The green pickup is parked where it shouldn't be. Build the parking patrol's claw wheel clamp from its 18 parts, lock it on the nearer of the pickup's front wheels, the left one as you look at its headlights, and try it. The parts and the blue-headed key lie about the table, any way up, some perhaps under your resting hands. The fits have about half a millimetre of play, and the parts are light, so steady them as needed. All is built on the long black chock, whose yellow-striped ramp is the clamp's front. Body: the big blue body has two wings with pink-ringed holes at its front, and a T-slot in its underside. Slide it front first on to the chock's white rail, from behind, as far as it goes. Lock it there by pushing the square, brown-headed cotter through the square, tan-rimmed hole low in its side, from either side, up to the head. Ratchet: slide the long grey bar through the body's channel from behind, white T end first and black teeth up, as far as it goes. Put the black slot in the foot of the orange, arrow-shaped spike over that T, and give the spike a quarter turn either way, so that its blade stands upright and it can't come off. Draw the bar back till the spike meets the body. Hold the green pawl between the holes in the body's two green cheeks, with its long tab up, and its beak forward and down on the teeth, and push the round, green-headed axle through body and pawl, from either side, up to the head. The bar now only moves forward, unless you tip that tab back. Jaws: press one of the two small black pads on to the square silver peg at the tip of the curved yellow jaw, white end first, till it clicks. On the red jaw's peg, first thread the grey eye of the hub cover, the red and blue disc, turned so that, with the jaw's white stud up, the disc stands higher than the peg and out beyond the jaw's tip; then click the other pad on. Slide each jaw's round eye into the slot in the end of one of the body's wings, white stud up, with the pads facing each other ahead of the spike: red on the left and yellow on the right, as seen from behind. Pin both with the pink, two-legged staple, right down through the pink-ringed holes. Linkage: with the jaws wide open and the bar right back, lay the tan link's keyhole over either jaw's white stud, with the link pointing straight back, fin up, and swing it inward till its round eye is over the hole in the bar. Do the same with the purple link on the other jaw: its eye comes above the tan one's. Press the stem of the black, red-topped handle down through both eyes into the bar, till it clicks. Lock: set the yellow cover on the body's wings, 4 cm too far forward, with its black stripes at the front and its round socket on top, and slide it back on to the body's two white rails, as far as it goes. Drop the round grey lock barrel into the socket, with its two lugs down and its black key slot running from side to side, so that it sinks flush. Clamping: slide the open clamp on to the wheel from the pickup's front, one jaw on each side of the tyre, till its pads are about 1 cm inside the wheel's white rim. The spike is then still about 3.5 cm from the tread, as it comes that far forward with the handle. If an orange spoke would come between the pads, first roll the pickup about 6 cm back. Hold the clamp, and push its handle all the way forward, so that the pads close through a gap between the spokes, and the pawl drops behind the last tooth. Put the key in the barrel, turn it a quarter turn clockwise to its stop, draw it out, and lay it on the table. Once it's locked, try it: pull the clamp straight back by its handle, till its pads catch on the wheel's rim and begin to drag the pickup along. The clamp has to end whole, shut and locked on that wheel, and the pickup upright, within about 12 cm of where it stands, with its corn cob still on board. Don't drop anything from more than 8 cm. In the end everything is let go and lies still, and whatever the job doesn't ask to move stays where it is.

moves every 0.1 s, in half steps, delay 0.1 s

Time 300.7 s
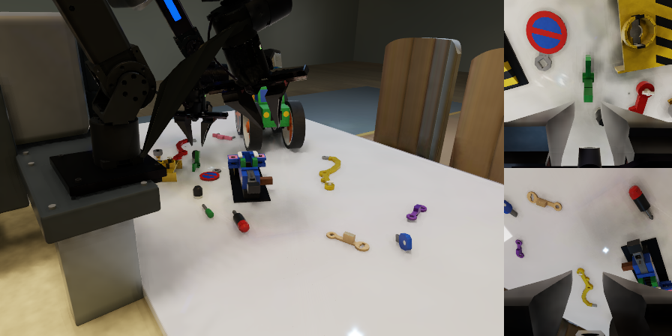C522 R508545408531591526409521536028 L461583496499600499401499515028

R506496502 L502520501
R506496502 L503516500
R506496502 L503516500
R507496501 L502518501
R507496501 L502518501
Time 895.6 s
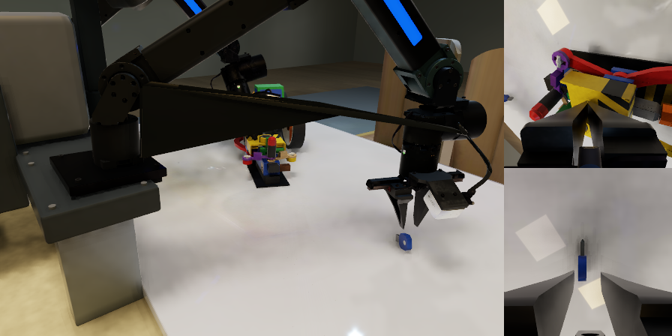C522 R569587398502600499599498517025 L502575485533584457493547588000

R494502485493500502500 L491518508508498506500
R494500485493500502500 L489518507508498506500
R491502485492500504500 L491518508508498506500
R494500485493500502500 L491518508508498506500
R494500485493500502500 L491518508508498506500
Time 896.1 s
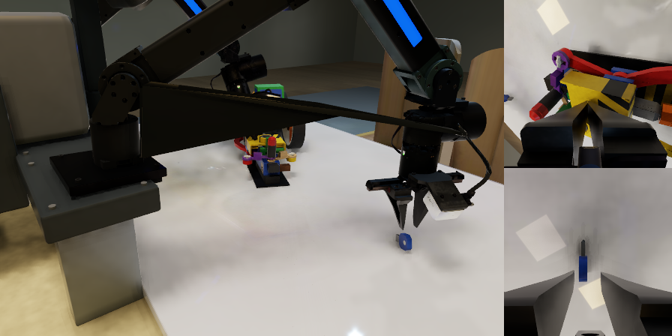C522 R569587398502600499599498517025 L502575485533584457493547588000

R494500485493500502500 L491518508508498506500
R493500487493500502500 L489518507508498506500
R493500487493500502500 L491518508508498506500
R494500488493500502500 L491518508508498506500
R496500489493500502500 L491518508508498506500
R496500489493500502500 L489518507508498506500
R496500489493500502500 L491518508508498506500
R494500488493500502500 L491518508508498506500
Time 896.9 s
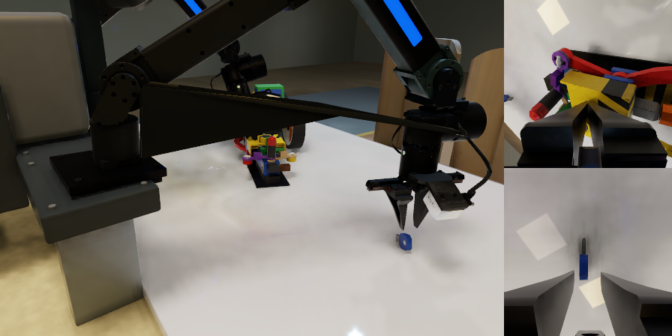C522 R569587397502600498599498517025 L502575485533584457493547588000

R494500488 L491518508508498506500
R495502491 L491518508508498506500
R495502491 L491518508508498506500
R494502488 L489518507508498506500
R494502488 L491518508508498506500
R495502491 L491518508508498506500
R496514489 L491518508508498506500
R494524488 L489518507508498506500
R494528488 L491518508508498506500
R496522489 L491518508508498506500
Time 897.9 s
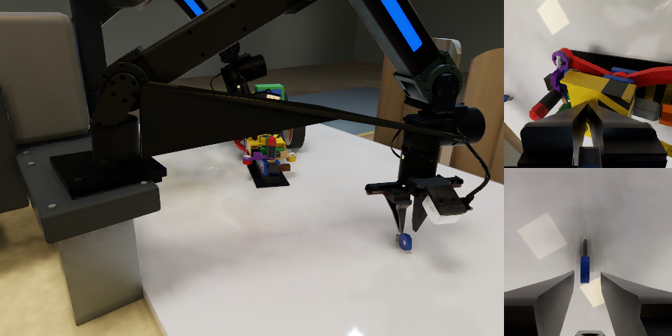C522 R569589397502600498599499517025 L502575485533584457493547588000

R496520489 L489518507508498506500
R496518489 L491518508508498506500
R496518489 L491518508508498506500
R497518487 L491518508508498506500
R499516489 L491518508508498506500
